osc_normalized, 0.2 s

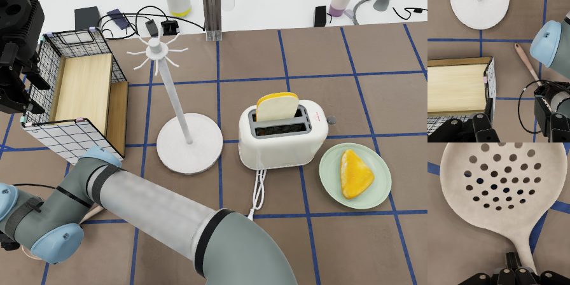R 293 405 18, 0 0 -100, 96 29 0, 0. L 458 301 413, 0 0 -100, -100 -2 0, 48. Camera 173 -21 803, 42 4 -90, -2 -100 -6

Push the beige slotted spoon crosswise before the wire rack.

[0.049, 0.026, -0.001, 0.006, 0.000, -0.080, 0.99, 0.000, 0.000, 0.000, 0.000, 0.000, 0.000, -0.10]
